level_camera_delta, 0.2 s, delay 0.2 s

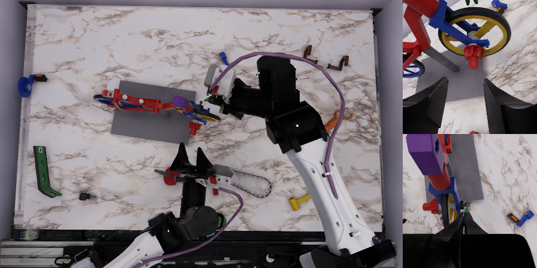R 33 646 139, -82 52 26, 28 -3 96, 5. L -17 707 19, 10 19 98, 88 45 -18, 44. Camera 853, 1 100 8, 100 -1 0

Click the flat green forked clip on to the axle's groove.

R489518505501497497495 L504523509502505504500
